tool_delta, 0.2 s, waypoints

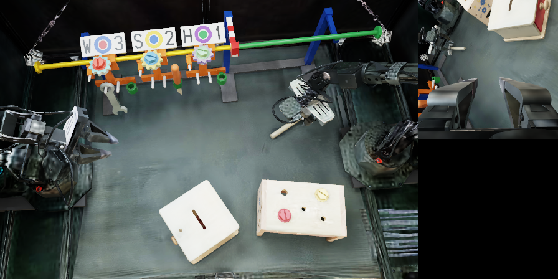R 257 964 454, -17 98 -12, 54 -1 -84, 37. L -243 752 284, 78 62 -1, -52 64 -57, 29. Camera 1003, -2 93 37, 100 2 0

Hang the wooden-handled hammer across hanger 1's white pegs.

R494492511502499499501 L503499502500502499501
